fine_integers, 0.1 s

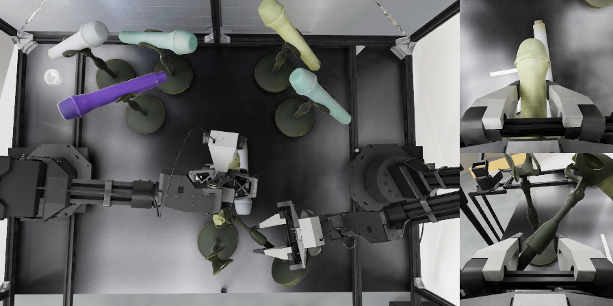R -142 -85 168, -20 95 -26, 97 16 -16, 44. L 14 -20 149, 21 -14 -97, -12 -99 12, 34. Camera 4 -14 927, 8 -1 -100, 0 -100 1
-14233,-8549,16795,-13304,-13834,-8292,4414,1423,-2007,14884,29912,-1622,3269,3389

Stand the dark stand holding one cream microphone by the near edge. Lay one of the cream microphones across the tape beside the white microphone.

-18048,-8956,18672,-12019,-14176,-8395,0,3768,-605,11948,30719,-882,3673,0
